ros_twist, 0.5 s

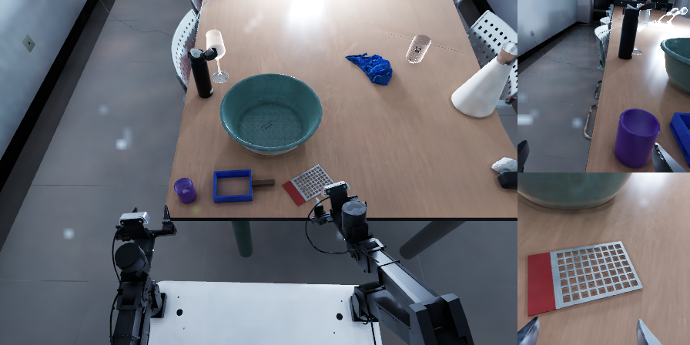R 310 -223 104, 86 21 -47, 27 -96 7, 66. L 240 318 149, 99 7 -9, 7 -100 4, 87. Camera -127 -28 980, 52 3 -85, 2 -100 -2

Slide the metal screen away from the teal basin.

right_twist: {linear: {x: 0.061, y: 0.080, z: -0.052}, angular: {x: -0.09, y: 0.38, z: 0.27}}
right_gripper: {position: 0.055}
left_twist: {linear: {x: 0.000, y: 0.000, z: 0.000}, angular: {x: 0.00, y: 0.00, z: 0.00}}
left_gripper: {position: 0.087}
